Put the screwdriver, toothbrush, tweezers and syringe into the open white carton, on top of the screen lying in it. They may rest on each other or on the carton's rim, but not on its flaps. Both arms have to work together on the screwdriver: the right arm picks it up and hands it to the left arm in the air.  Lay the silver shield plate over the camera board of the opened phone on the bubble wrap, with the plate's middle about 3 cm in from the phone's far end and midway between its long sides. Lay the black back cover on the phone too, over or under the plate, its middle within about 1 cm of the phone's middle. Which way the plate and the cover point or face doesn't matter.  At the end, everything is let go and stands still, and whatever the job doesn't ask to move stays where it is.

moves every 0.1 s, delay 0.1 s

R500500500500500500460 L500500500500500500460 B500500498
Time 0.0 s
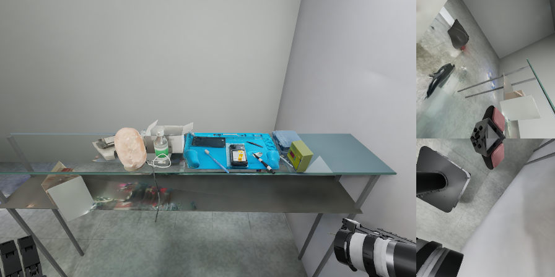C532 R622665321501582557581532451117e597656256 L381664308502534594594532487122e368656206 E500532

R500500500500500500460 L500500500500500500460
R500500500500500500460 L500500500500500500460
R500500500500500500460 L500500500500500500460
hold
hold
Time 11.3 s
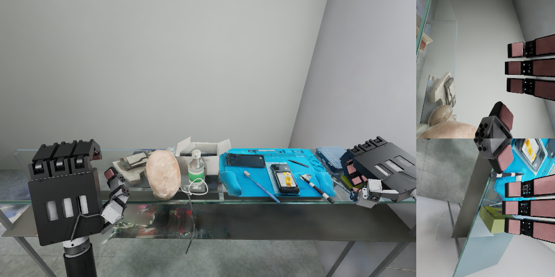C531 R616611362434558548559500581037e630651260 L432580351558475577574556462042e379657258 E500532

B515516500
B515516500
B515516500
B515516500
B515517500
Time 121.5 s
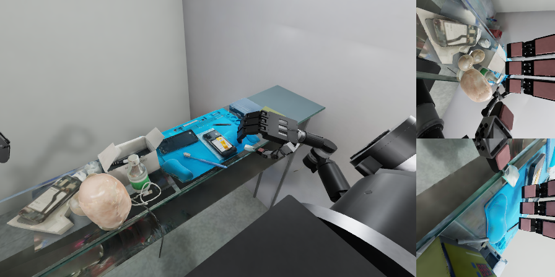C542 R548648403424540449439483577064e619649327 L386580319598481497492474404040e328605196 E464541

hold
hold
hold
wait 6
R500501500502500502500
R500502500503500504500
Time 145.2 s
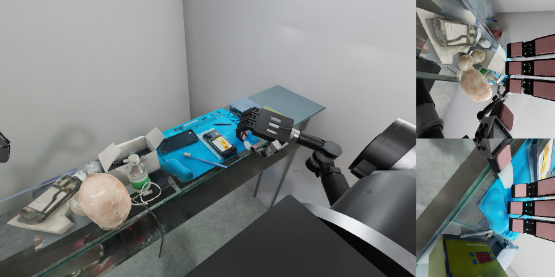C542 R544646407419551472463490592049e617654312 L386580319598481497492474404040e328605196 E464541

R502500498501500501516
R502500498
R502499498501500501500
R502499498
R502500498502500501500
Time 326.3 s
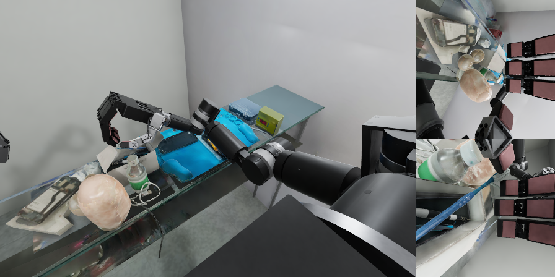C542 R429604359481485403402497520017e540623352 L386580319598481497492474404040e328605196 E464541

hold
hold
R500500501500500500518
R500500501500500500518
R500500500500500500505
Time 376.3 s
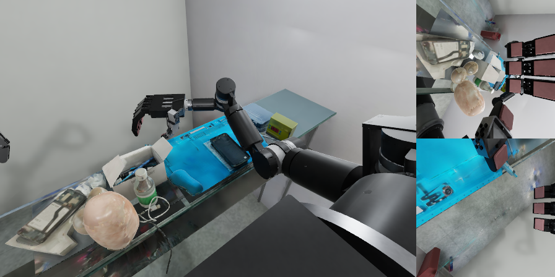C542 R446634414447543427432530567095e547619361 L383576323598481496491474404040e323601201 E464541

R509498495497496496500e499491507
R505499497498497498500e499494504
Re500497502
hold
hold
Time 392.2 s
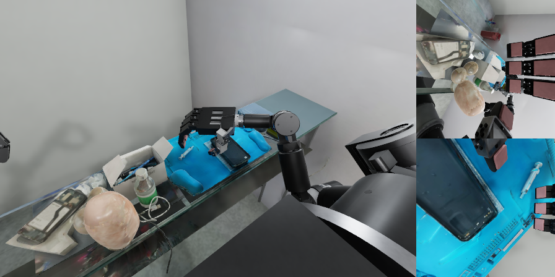C542 R494636395439557445450527582095e579647337 L383576323598481496491474404040e323601201 E464541

R495490506500496501500
R498495503
hold
hold
hold
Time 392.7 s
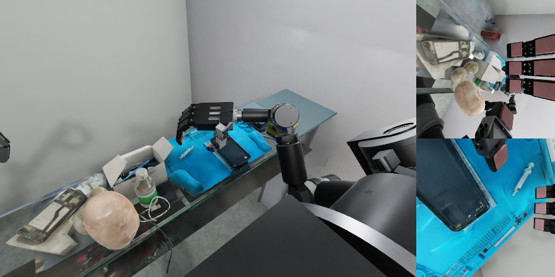C542 R493633397441556442446527580095e577644342 L383576323598481496491474404040e323601201 E464541

R494501501502498502460
R488502502504495504460
R487503501503494504489
R487503501503495504484
R490502501503496503500
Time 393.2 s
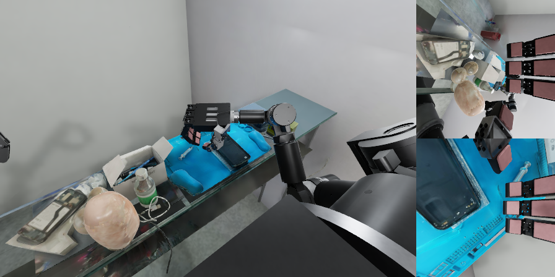C542 R488634398442557441440519578039e577644342 L383576323598481496491474404040e323601201 E464541

R491502501502496503500
R490502501503496503500
R490502501503496503500
R491502501502496503500
R492502501502497503500
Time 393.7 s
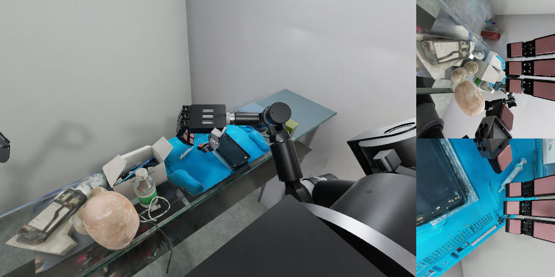C542 R483635399444557440433511574040e575644343 L383576323598481496491474404040e323601201 E464541

R492502501502497502500
R494501500501498501500
R495500500501498502500
R495501500501497502500
R495501500501498501500
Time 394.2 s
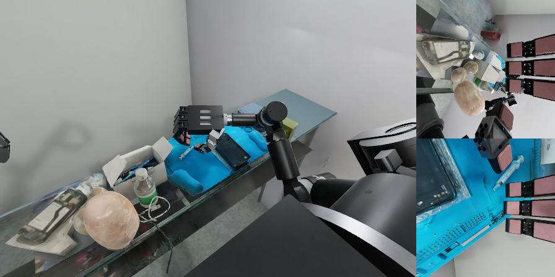C542 R480636399445557439429506570040e574643343 L383576323598481496491474404040e323601201 E464541

R495501501501498501500
R496501501501498502500
R496501500
R496501500501499501500
R497500500
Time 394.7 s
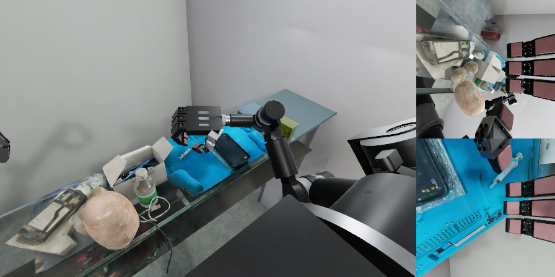C542 R478637400445557439427503568040e573642344 L383576323598481496491474404040e323601201 E464541

R497500500501498501500
R497501500
R498501500
R498500500501499501500
R498500501
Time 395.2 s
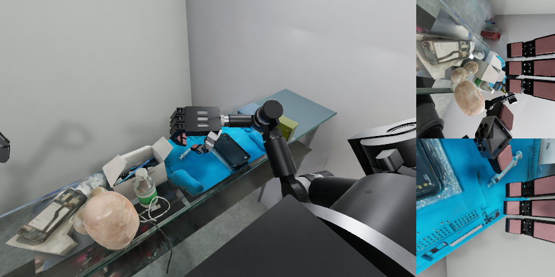C542 R476637400446558439425501567040e572642345 L383576323598481496491474404040e323601201 E464541

R498500501
R497500500501499501500
R497501500
R498501500500499501500
R497500500
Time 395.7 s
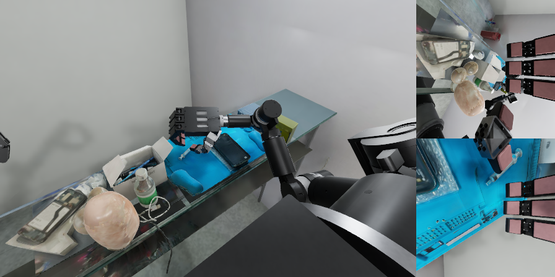C542 R475637400446558439424498565040e572642345 L383576323598481496491474404040e323601201 E464541

R497500500501499500500
hold
hold
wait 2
R500503499
R499505498
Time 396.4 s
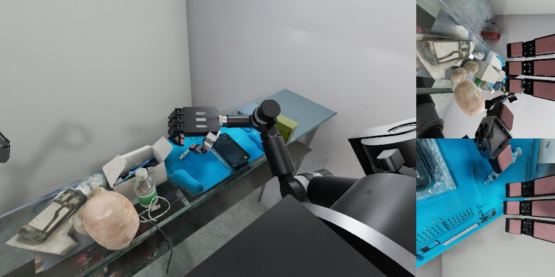C542 R474638400446558439424498565040e571641346 L383576323598481496491474404040e323601201 E464541

R499505498
R499505498
R499504498
R499504498
R499503499
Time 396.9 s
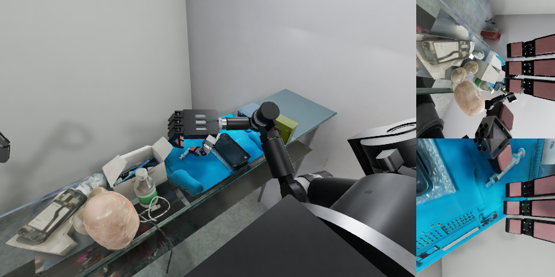C542 R474640399446558439424498565040e571642344 L383576323598481496491474404040e323601201 E464541

R499503500
R500503500
R500503499
R500503500
R500502500
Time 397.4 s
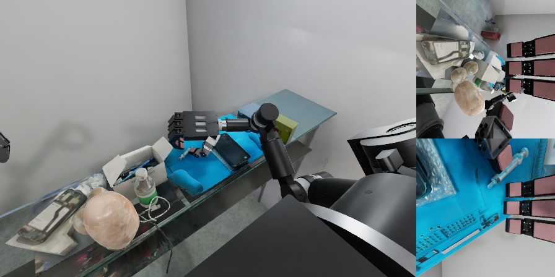C542 R474641399446558439424497565040e572642344 L383576323598481496491474404040e323601201 E464541

R500502500
R500503500
R500503500
R500503499
R500502499
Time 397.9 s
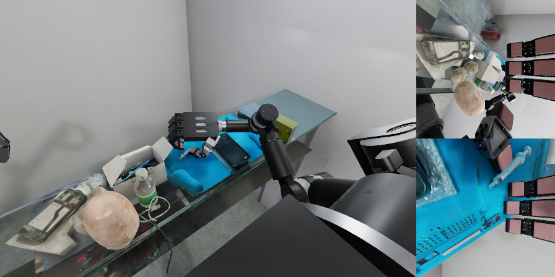C542 R474643399446558439424497565040e572643344 L383576323598481496491474404040e323601201 E464541

R499502499
R499503500
R500503500
R500502499
hold
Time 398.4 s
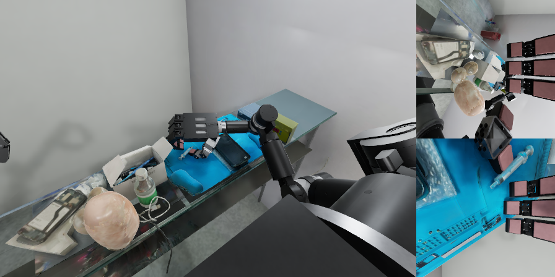C542 R474644399446558439424497565040e572643343 L383576323598481496491474404040e323601201 E464541

hold
hold
hold
R500501500499500500477
R500501500499500500477
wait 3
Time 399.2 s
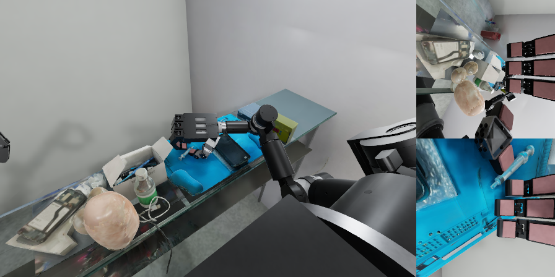C542 R474644399446557438424498565017e572643343 L383576323598481496491474404040e323601201 E464541

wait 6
R500499500
R500498500
hold
hold
hold
hold
R500493500
R500487500
R500486500
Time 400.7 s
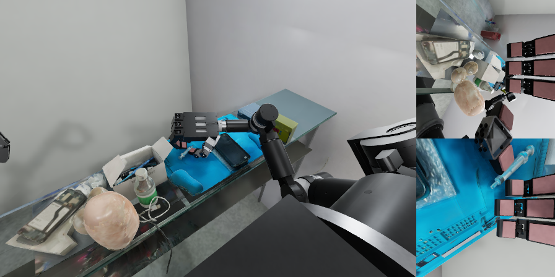C542 R474642399446557438424498565017e572642344 L383576323598481496491474404040e323601201 E464541

R500493500
hold
hold
hold
R497489505502502500500e496497503
R492462518505506499500e484489512
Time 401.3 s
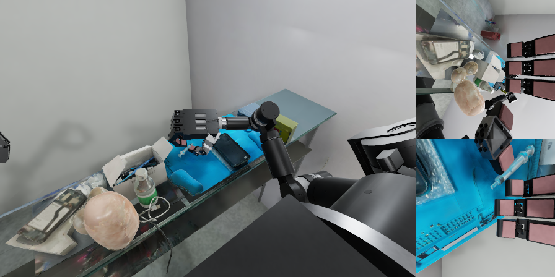C542 R474638400446558439424498565017e570641345 L383576323598481496491474404040e323601201 E464541

R489429530507511499500e472479522
R491407533508515502500e467472525
R495408527508514504500e471473522
R499436516506509504500e481480515
R500473505503504502500e492492505
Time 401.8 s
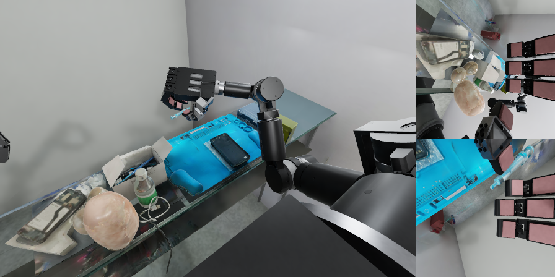C542 R471601413434563459440489579017e558631355 L383576323598481496491474404040e323601201 E464541

R499495500
hold
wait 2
R491505492501499498500e495501497
R469515470504496493500e483501489
R448524444508492488500e470501479
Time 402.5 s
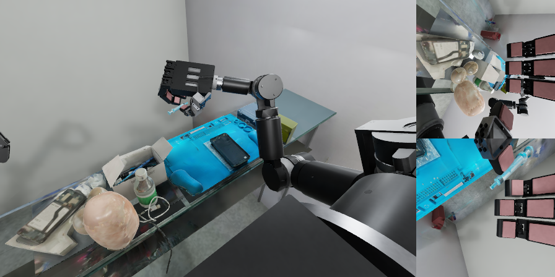C542 R467599411435565461440488579017e554630354 L383576323598481496491474404040e323601201 E464541

R439526425512490485500e463500473
R443520420514490486500e463499471
R456511431513491489500e470497474
R473505455509494494500e481498483
R489501482504498498500e493500492
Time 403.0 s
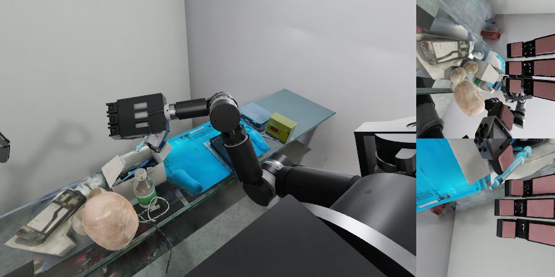C542 R440609377458585469426488566017e538630342 L383576323598481496491474404040e323601201 E464541

R498500496
hold
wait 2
R499504499
R499507499
R499508499
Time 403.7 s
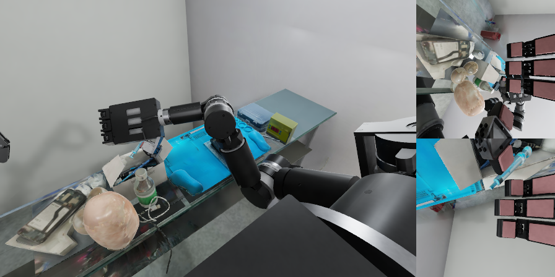C542 R438610374460587470426488566017e537630340 L383576323598481496491474404040e323601201 E464541

R499507499
R499507499
R499507499
R499506499
R499505499
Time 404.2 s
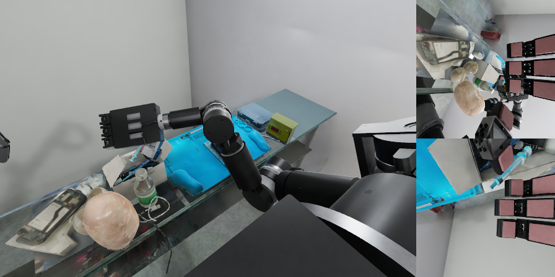C542 R438614373460587470425488566017e538632339 L383576323598481496491474404040e323601201 E464541

R499504499
R500504499
R500504499
R499503500
R499503500
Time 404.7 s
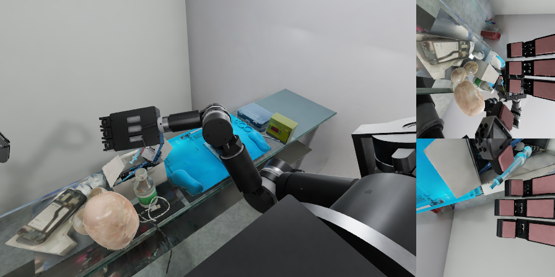C542 R437616373460587470425488566017e539633337 L383576323598481496491474404040e323601201 E464541

R500503499
R500503499
R500502500
R500502500
R499503500
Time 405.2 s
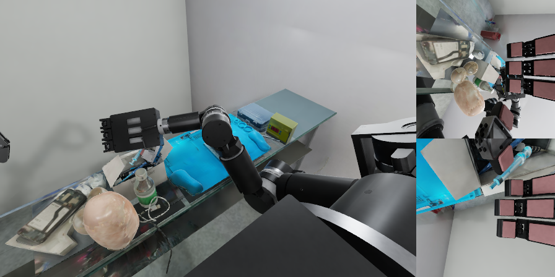C542 R437617373460587470425488566017e539633337 L383576323598481496491474404040e323601201 E464541

R499503500
R500502499
R500502499
R500503500
R499503500
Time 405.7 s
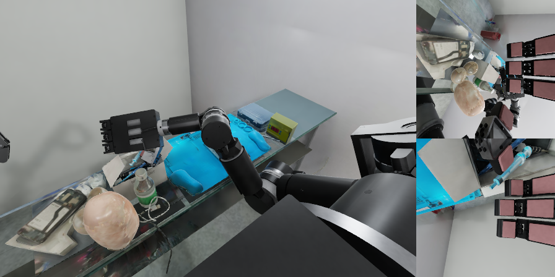C542 R437618373460587470425488566017e540634336 L383576323598481496491474404040e323601201 E464541

hold
hold
hold
hold
R500500500500500500521
R500500500500500500521
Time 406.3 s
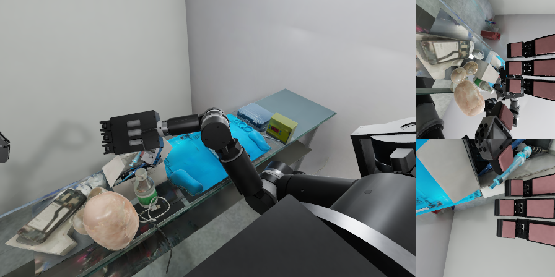C542 R437619373460587470425488566024e540634336 L383576323598481496491474404040e323601201 E464541

R500500500500500500506
hold
hold
hold
hold
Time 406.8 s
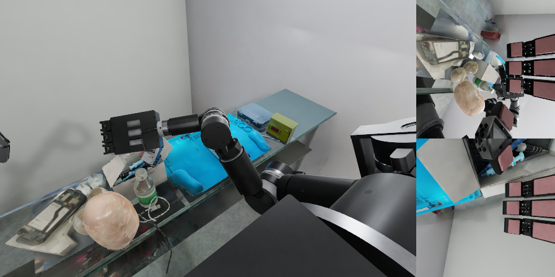C542 R437619373460587470425488566037e539633337 L383576323598481496491474404040e323601201 E464541

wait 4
R500495504497499501500e498497504
R498479513490497505500e493486514
R497458521484495509500e487475524
R498441522481492512500e485468528
R501436517483491514500e487468526
R503454510490494510500e493480516
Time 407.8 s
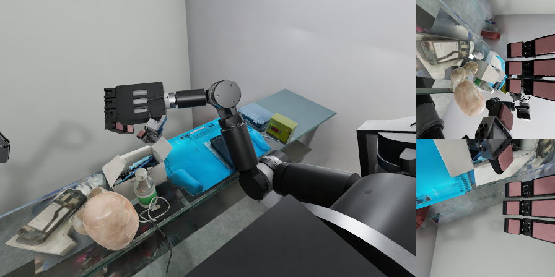C542 R436599380452569446420492560037e535624345 L383576323598481496491474404040e323601201 E464541

R502482504497498504500e498492506
R500496501
hold
hold
hold
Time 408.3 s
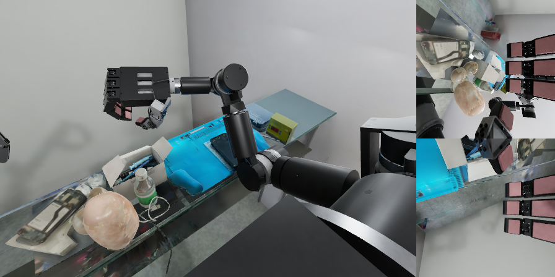C542 R436591381450563441419490557037e534619349 L383576323598481496491474404040e323601201 E464541

hold
hold
hold
hold
hold
